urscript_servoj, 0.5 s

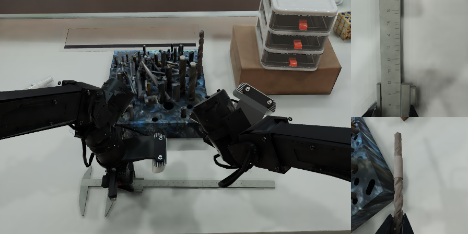R joints 40 95 59 -15 31 63, 377 -115 98, 72 -6 -69, -43 -82 -38, 9. L joints -28 115 79 -46 15 64, 325 80 14, -3 -29 -96, -100 5 1, 29. Camera -124 13 718, 66 -4 -75, -5 -100 1
servoj([0.6930, 1.6495, 1.0243, -0.2656, 0.5347, 1.0922]) # right
rq_move(227) # right
servoj([-0.4858, 2.0002, 1.3788, -0.7988, 0.2560, 1.1134]) # left
rq_move(170) # left

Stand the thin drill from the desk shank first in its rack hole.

servoj([0.6743, 1.7385, 1.3712, -0.6524, 0.3854, 1.5183]) # right
rq_move(255) # right
rq_move(202) # left
